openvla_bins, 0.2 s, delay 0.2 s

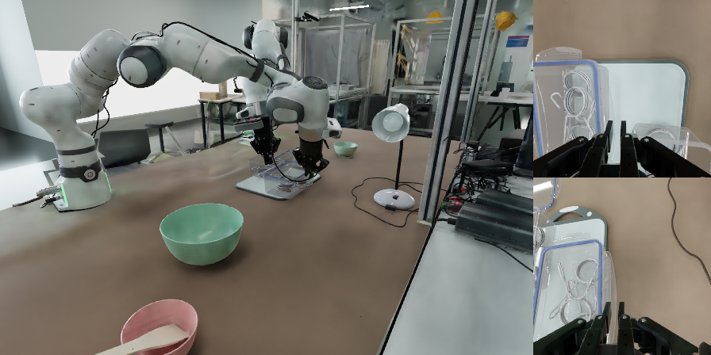R 150 -14 1084, 6 69 72, 80 39 -45, 14. L 7 -64 1189, 17 95 24, -80 -1 60, 13. Camera 465, -1 -93 -36

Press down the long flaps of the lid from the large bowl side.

127 130 130 128 128 128 40 129 130 129 128 128 128 40
